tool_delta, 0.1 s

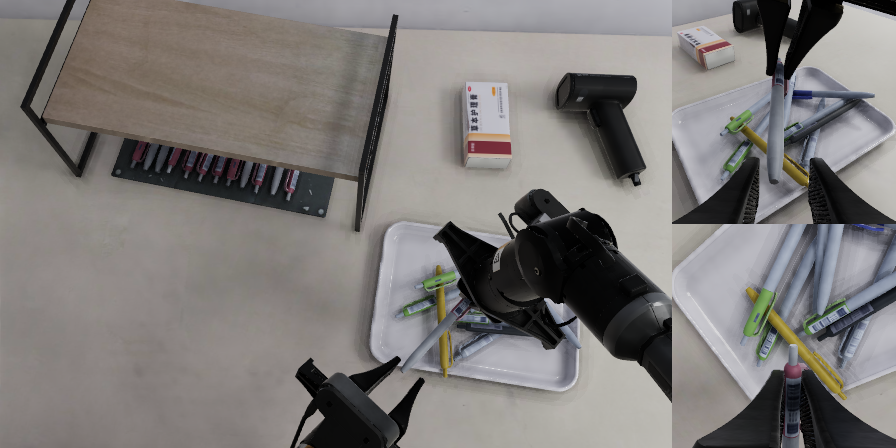R 157 751 213, -15 98 15, 70 21 -68, 9. L 70 750 118, 65 36 67, 72 -1 -69, 27. Camera 877, 0 93 37, 100 0 0

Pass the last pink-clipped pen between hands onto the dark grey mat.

R500500500500500500491 L504498526501497501501
